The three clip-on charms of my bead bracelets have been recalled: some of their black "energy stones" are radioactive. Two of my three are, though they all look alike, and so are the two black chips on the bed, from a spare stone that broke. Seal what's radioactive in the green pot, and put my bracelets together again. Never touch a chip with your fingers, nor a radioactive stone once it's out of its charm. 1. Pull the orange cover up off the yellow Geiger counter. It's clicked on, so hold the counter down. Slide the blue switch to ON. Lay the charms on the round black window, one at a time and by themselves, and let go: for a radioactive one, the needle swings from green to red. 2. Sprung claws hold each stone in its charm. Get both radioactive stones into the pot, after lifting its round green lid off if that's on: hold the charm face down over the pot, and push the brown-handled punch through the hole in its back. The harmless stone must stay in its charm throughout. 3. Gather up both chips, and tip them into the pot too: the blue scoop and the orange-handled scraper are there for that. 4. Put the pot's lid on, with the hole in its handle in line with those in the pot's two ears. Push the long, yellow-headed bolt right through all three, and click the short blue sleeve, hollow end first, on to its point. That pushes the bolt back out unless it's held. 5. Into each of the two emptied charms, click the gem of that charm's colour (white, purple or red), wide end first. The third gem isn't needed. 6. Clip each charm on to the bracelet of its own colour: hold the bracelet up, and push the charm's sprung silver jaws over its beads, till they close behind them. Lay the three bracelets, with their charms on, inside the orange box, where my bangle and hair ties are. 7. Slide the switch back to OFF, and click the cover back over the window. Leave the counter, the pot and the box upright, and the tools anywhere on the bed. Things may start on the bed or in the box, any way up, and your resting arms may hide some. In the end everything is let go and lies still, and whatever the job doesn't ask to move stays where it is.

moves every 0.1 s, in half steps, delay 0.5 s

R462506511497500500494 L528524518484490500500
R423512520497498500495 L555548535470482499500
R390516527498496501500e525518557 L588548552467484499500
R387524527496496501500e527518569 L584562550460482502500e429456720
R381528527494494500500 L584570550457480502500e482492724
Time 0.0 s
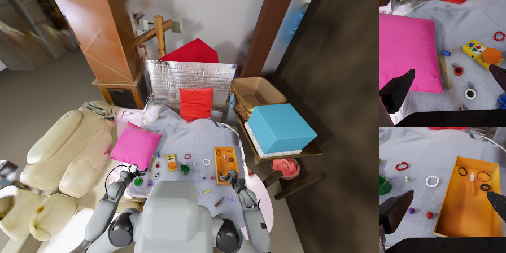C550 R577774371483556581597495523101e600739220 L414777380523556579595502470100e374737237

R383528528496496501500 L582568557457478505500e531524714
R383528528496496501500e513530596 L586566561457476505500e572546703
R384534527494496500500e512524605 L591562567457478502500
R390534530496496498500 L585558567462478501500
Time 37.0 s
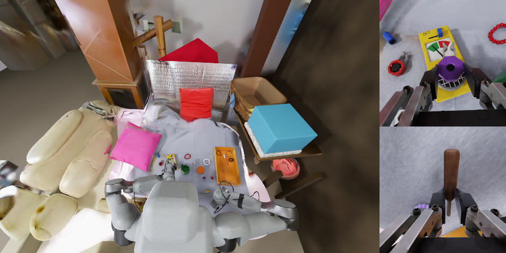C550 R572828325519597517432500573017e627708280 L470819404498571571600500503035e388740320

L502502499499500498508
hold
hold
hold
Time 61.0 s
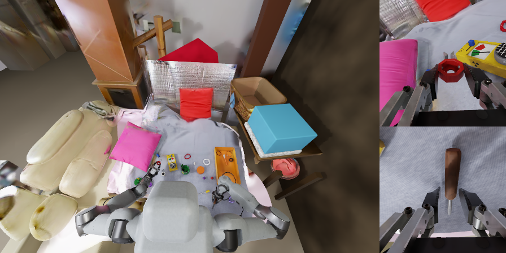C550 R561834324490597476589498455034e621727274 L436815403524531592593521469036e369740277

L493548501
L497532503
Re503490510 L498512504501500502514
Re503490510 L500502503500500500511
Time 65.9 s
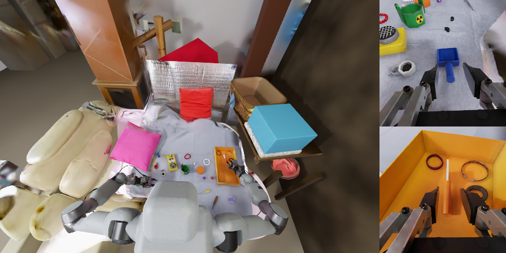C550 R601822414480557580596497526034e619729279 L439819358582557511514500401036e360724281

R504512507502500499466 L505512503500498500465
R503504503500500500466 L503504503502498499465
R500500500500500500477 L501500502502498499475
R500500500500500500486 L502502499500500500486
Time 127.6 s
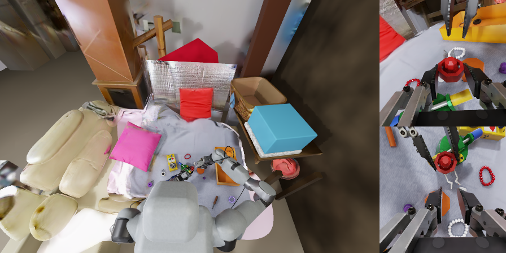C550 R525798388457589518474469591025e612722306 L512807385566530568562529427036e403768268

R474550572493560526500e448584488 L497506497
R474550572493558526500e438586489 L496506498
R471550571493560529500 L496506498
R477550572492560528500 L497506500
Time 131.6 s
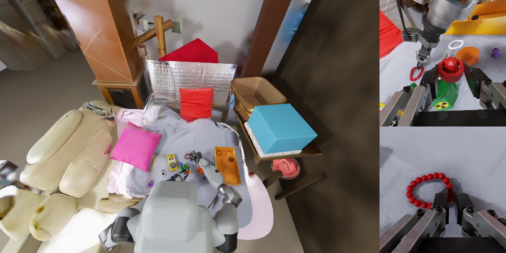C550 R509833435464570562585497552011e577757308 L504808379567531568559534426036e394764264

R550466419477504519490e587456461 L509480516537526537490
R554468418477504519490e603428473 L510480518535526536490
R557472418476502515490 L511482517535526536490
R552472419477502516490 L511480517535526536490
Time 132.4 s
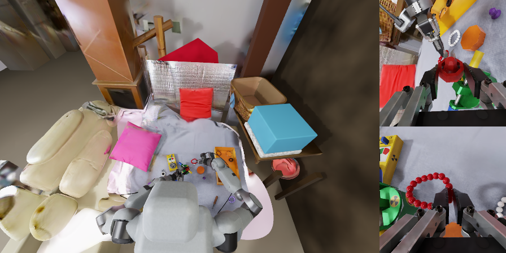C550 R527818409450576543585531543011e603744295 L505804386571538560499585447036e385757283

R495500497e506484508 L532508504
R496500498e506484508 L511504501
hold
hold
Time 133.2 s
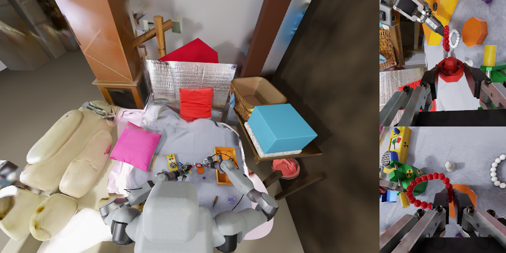C550 R535814398445576535582542538011e615731292 L510803390571541557477590464036e387756292

L517506504500504497490
L518504503502504496490
L519506505
L527508504
L531508505
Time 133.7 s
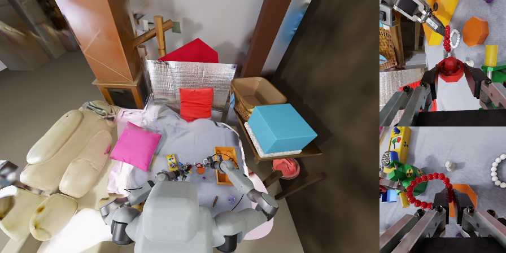C550 R535814398445576535582542538011e615731292 L511804390572540557477591464036e388756293

L529510507
R496498498 L523508502
R496498498 L513502500
hold
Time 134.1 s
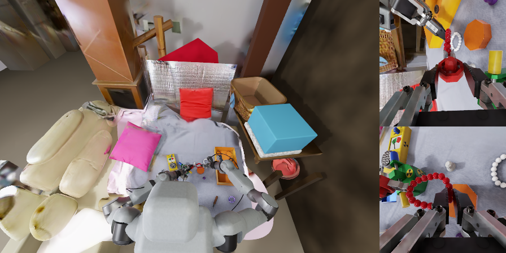C550 R535814398445576535582542538011e615731292 L516805391573539556478591466036e391758294

hold
hold
hold
L502500499500502500525
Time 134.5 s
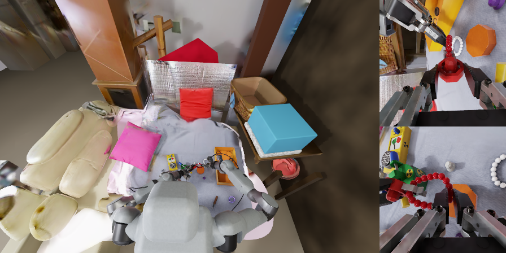C550 R535814398445576535582542538011e615731292 L520807392573539556478591466036e394759296

L502500499500502500525
L500500500500500500523
L500500500500500500510
hold
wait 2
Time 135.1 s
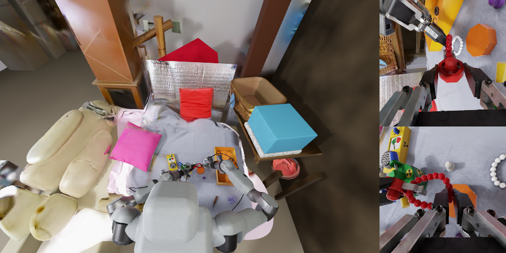C550 R534814398445576535582542538011e615731292 L520806392574539555478591466050e394759296

hold
L479490484
L459478469
R545486501500504497490 L468484475
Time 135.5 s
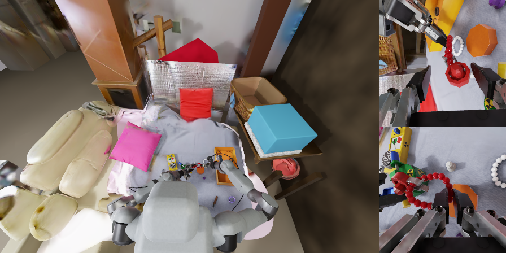C550 R534814398445576535582542538011e615731292 L520806392574538556478591466058e394759296

R591472502500506494490e538440483 L491492489
R619464507502510490490e543426477 L500498497
R618464510504512489490 L500500500
R610468507504514489490
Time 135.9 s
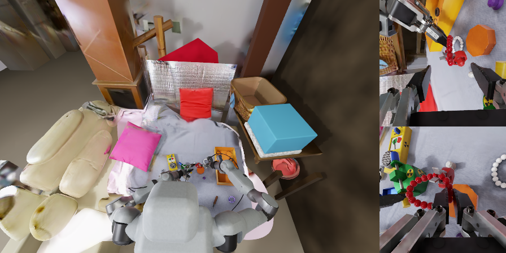C550 R534814398445576535582542538011e616729292 L516805389574539555478591466058e392758295

R611468508504516486490
R612468515506520482490
R612470518506522482490
R610474519506526479490e515462477
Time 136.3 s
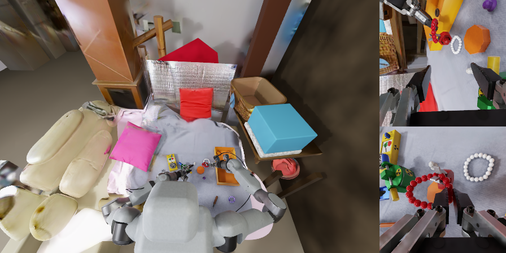C550 R555808399451578538586538533011e621720288 L515804388574539555478591466058e389757293

R615476521506530476490e513466481
R609482524507534471490
R607490528507538468490
R584500534510542465490
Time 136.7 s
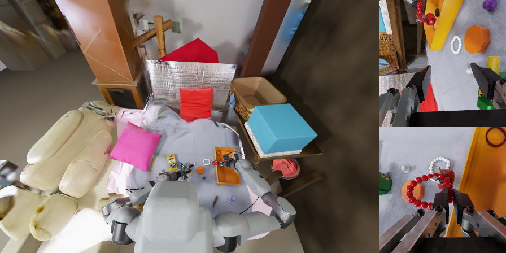C550 R577803401466582546594527522011e625713282 L515804388574539555478591466058e389757293

R566512538509546461490
R501536538508544462490
R462550542509544464490
R429558528505528478490
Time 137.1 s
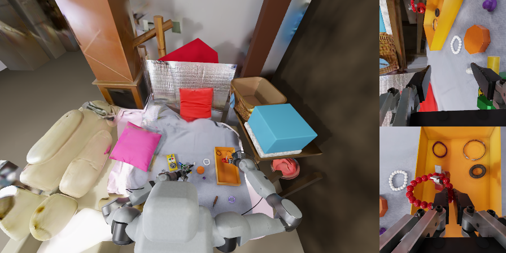C550 R602800406497584554600505497011e626711281 L515804388574539555478591466058e389757293

R431550514501516489490
R448536510502512490490
R442532509502508493490
R466542503
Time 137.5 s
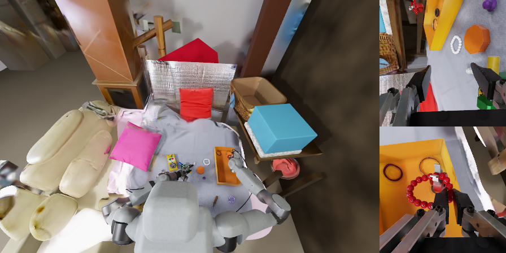C550 R609805415540574554590478463011e619721291 L515804388574539555478591466058e389757293

R493550501
R519544489505502506490
R521536482512500514490
R533526474517500517490
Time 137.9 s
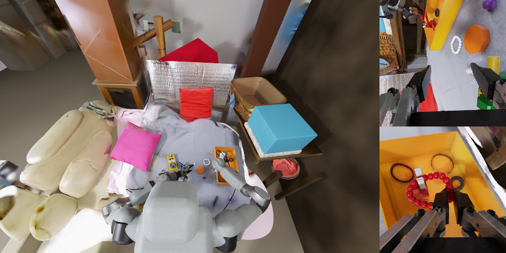C550 R595813417549571551585473455011e608734302 L515804388574539555478591466058e389757293

R534524472515502518490
R535528468513502518490
R530532470513500518490e523500444
R530534467511500517490e519502448
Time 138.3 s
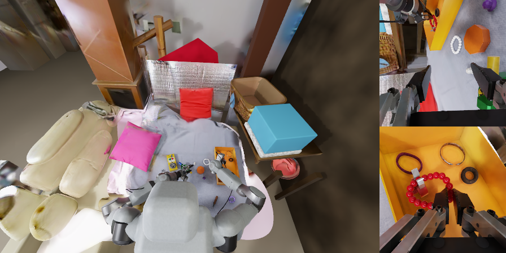C550 R594821417545570555587480454011e606737301 L515804388574539555478591466058e389757293

R528534468512502514490
R526532475510502512490
R526530478507502512490
R521520485504502505518
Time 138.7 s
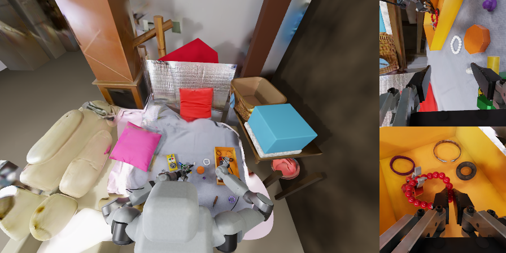C550 R600825413535569563588498453011e612735291 L515804388574539555478591466058e389757293

R512506493500500500518
R504498499500500500515
R503498500500500500505
R504496502
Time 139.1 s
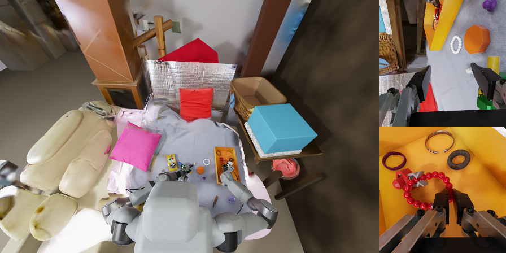C550 R603831409528567569588511454011e615735284 L515804388574539555478591466058e389757293

R504496502
R504496502
R503498500
R503498500
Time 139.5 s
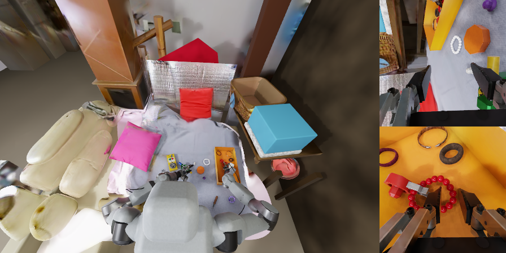C550 R605832408528567569588511453027e615735282 L515804388574539555478591466058e388757292

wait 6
R495466488 L459500485487484490496
R489434475 L417498473473470481500
R461420470494500502507 L394508461468464477500
R432426469487500506507 L391508461469460476500
R403432469484498509505 L389514458468460475500
R399440467481498508500 L390516456468460475500
R390458459478498508500e486522514 L387518462467460476500
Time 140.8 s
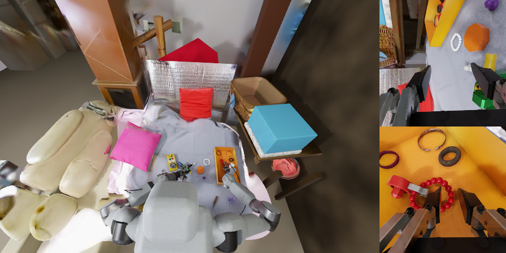C550 R606825405529567568587511452027e617732281 L507804386570539559489589455057e385755286

R387464459476500509500e476536521 L390520459467460476500
R385480456476500512500 L388520461469460476500e476456421
R389484458476500509500 L389522458468460475500e480454423
R389496458476500509500 L386524460468460475500
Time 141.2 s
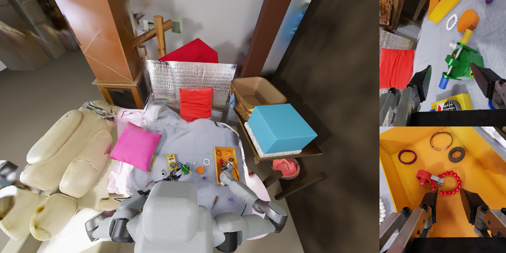C550 R591814397527577558586507450033e620728281 L484806378558542569521575437057e375748269

R387504459476498509500 L387522465469460476500
R396520457478498508500 L388524463468462477500
R399532457478500508500 L390526462468462477500
R428544467481502505500 L388528463471462478500
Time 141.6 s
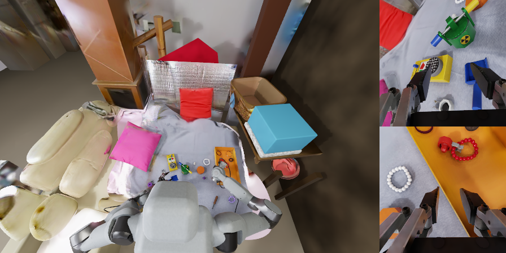C550 R570810387523588542585503448033e614734286 L462811370546550573553551432057e369739255

R452548480487500503500e478502536 L388530463471462478500
R483532489493500501500e502480530 L402532470473468483500
R497510497 L418530477478474487500e508488469
R506500500 L456518488489486493500e509500479
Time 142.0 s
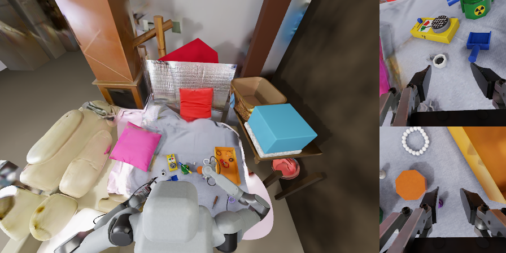C550 R548813378517595528585500447033e606741295 L440816363535560571578523442057e365729244

L481508495497494500500
hold
hold
hold
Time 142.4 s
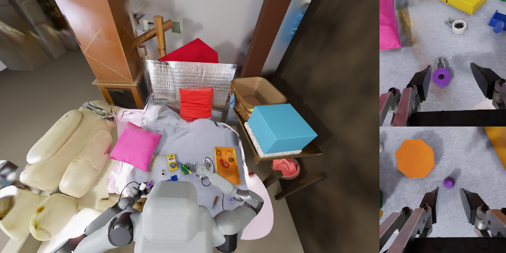C550 R542819376515596522585499448033e602743300 L422822356529569567592500460057e364722238

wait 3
R501524502 L503520510
R504546505 L507542520
R506556500 L505552522
R504554499e496498508 L505548519
R503540500e499490514 L504536515
R507526502 L503524510
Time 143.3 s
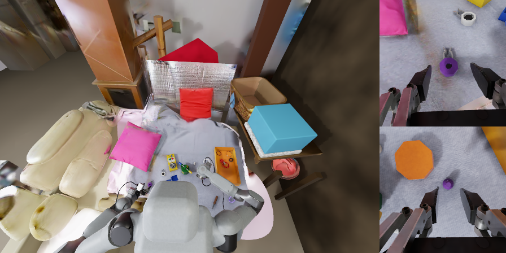C550 R542820376515596523585499448033e603742300 L420824356527570566593500462057e366724237

R505510503500500497466 L502512506502502499460
R503504500500500497466 L501504502502502499460
R497500500500500500477 L498502501500500500460
R498500501500500500484 L498502501500500500465
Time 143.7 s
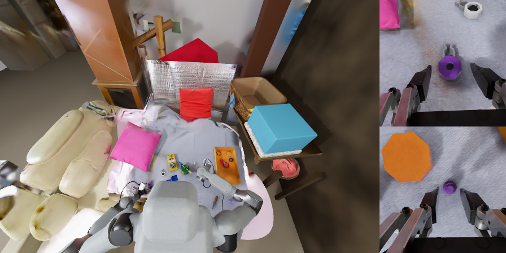C550 R542830376515596522585499448033e602743300 L421833360527570566593500462057e368731240

R498500501500500500484 L498500501500500500465
R498500501500500500484 L500500500500500500465
R497472500 L500472500
R497444500 L500446500
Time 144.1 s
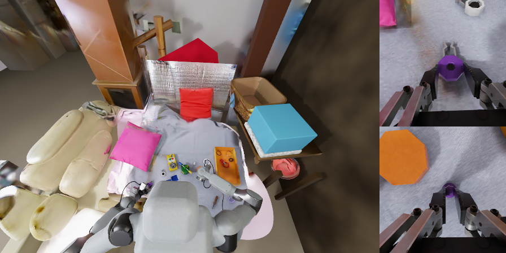C550 R543831377516596522585498447016e602742301 L421834360528569566592500462036e369733240

R480444501511492522490 L538430508492496481490
R463460500519486544490e572452434 L573432509482490460490
R465474480520484551490e579446410 L598436517479486447490
R458472481522482554490 L603444520476484444490
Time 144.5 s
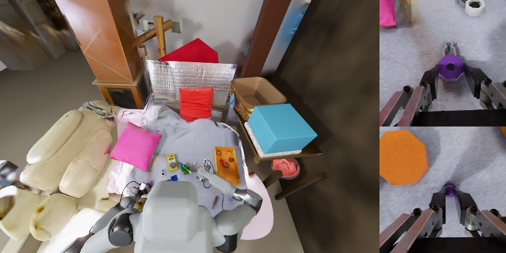C550 R544831376516596521585497447016e604741300 L421833360527570566593499462036e369732240

R458474478521482556490 L606452520476482444490
R461476478519482554490 L607454522476482444490
R462478480520482551490 L605460519475484443490e526546525
R468482480520482551490 L603466520475482443490e520538533
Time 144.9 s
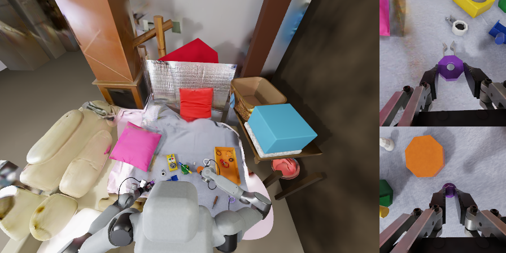C550 R537821377489594533586526456016e613734291 L433821361540570560592473471036e370733240

R469484482518484553490 L599480516475482445490
R473486483518484553490e485536479 L605482513474484444490
R469488485520484551490e474556491 L604486515472484442490e546550521
R468488487520486551490 L602486516474482444490e540542526
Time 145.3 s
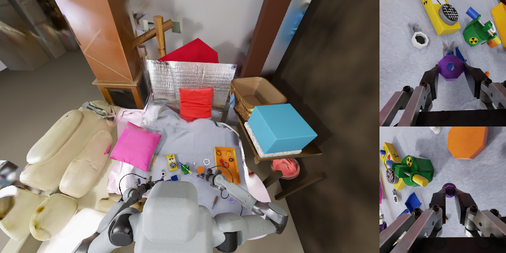C550 R525814374447573543571566475016e621726277 L456811364561559554573432491036e378745241

R475494489515488542490 L602498513474484444490
R482502491509490532490 L606500511474484444490
R492504496506494516490 L587514510476486452490e557540518
R500508500 L572522508481488461490e539528525
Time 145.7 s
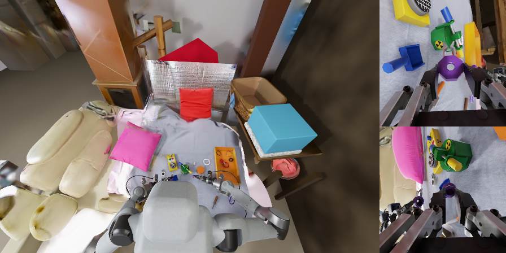C550 R517807370418538542541591496016e620730273 L477805367575540553539409515036e387755244

L536522506490494482490
L514512501496498495490
L497502505
L497500503
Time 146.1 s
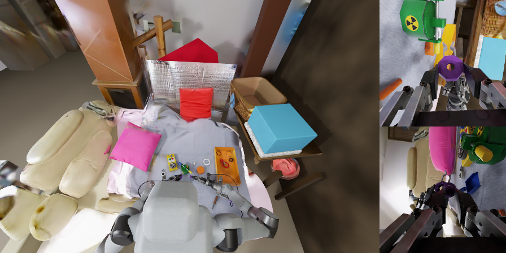C550 R512805369409513538517598507016e614739275 L497804369581519556498406534036e398763247

hold
L498500504
hold
hold
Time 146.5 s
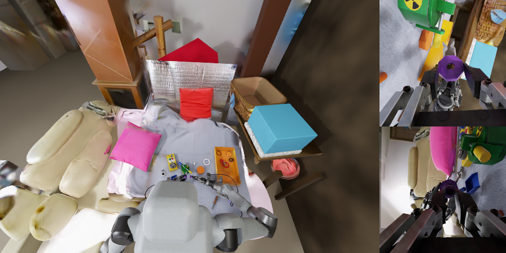C550 R513805369409513538517598507016e613740275 L501807369580515557490408538036e402766250

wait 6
R479504502498498501490
R458510506498494501490
R461508504
R478504505
R490506503
R487502503
R488502505510500497490e499498517
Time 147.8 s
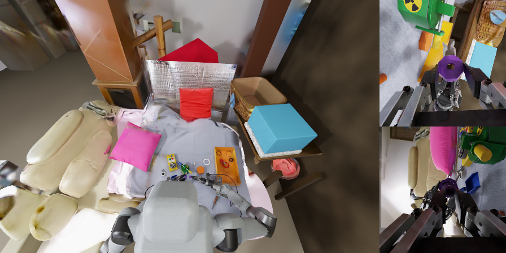C550 R508806369408513536516598507016e612742276 L501807370580515558490408538036e402766250

R487502503519498497490e493502519
R484502500521496498490
R483504501521496498490 L503498497
R480502501521496498490 L505498496
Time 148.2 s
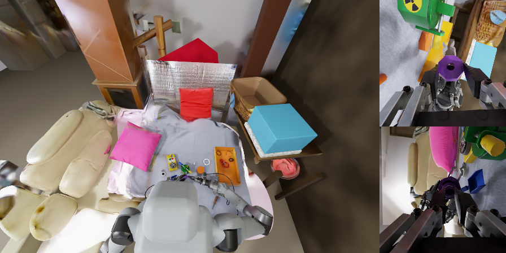C550 R504807369407513535516598507016e610744279 L501807370580515558490408538036e402766250

R479502500520496499490 L505496496
R489502499513498500490
R490502498 L503498497
R499500496 L505498496
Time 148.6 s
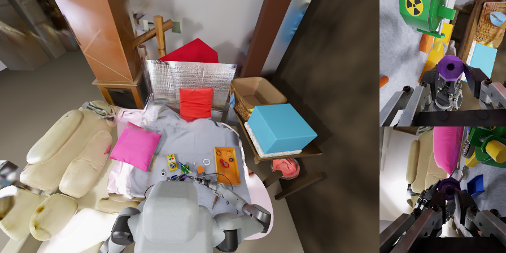C550 R503807370407510536519596522016e608745281 L500807371580516558490408538036e402765250

R506498495 L505498496
R505498496 L505498496
hold
hold
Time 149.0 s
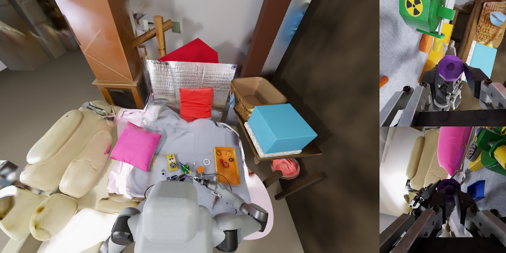C550 R501807371407507536519593531016e606747282 L500807371580516558490408538036e401765250

hold
R500500497499498498514
R499500498499500498510
R499500498500500500508
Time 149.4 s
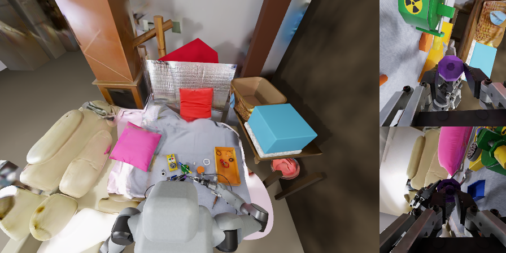C550 R502807370407507535519593532016e607747282 L500807370580516558490408538036e402765250

hold
hold
hold
R523500496
R546496490
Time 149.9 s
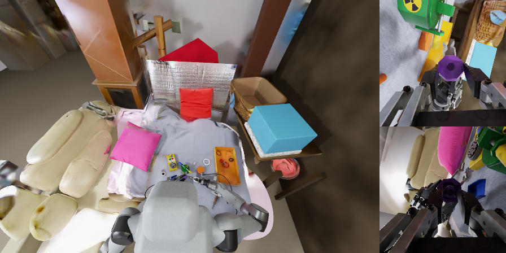C550 R501807370406507535519593531024e607746282 L501807370580515558490408538036e402765250

R563498488
R563498488
R577498480507498486500
R593498471517496473500
R605498466521494466500
R604502462521492466500e544434455
